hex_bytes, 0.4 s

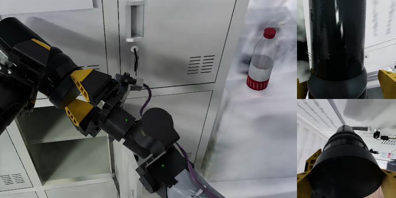R -129 474 446, -81 -36 46, -31 93 18, 88. L -194 434 467, 30 6 95, 38 -92 -6, 93. Camera 1112, 3 74 67, 100 -3 0

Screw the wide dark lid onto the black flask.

8097F38008098147EF7D47F380E7E67FB7ED7FD000
